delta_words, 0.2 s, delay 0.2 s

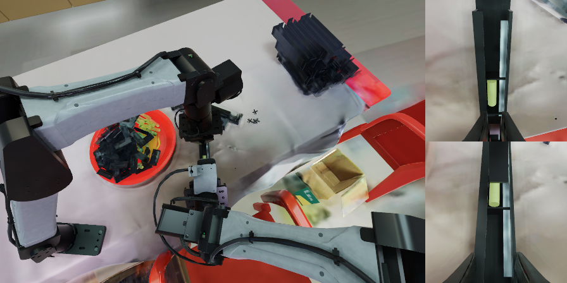R -40 538 121, -7 65 75, 99 0 10, 30. L -46 490 216, 0 100 -6, 100 1 9, 12. Camera 563, -4 92 39, 100 4 0

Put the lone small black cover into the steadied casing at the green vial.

R tipaway 0 close 4 L left 3 down 15 near 3 cw 1 tipleft 1 close 12
